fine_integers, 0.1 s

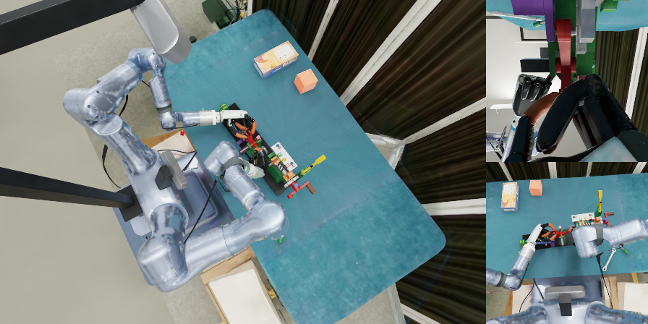R 377 -42 179, 93 33 -17, 5 -57 -82, 30, tips -37 93 115, -59 120 140, -43 77 79, -57 76 66, -73 78 56. L 379 45 155, 11 -99 -3, 99 11 1, 20, tips 12 96 117, 35 119 140, 30 83 80, 44 81 69, 59 84 56. Camera 197 -224 1051, 12 20 -97, 87 -50 0
37658,-4187,17869,-18418,6086,-12808,3044,-3675,9330,11484,-5860,11963,14025,-4263,7705,7872,-5692,7618,6614,-7256,7809,5641,37884,4534,15486,11528,12751,-11139,1966,1242,9555,11669,3474,11948,14026,2997,8345,7975,4444,8142,6928,5855,8427,5629

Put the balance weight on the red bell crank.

37638,-4174,17484,-18319,6022,-12659,0,-3711,9286,11550,-5855,11905,14010,-4263,7705,7872,-5692,7618,6614,-7255,7810,5640,37880,4525,15496,11542,12760,-11124,0,1255,9533,11707,3473,11914,14016,2997,8345,7974,4441,8143,6923,5854,8427,5628
